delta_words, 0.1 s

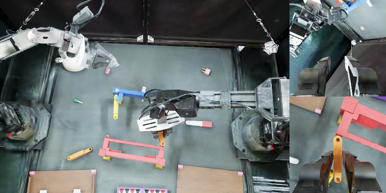R 69 803 141, 6 96 -27, -97 -1 -23, 14. L -82 592 328, 89 46 -4, -27 59 76, 27. Camera 924, 1 94 35, 100 -1 0

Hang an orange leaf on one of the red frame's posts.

R left 1 down 6 near 1 tipaway 0 close 14 L right 0 tipaway 0 open 1
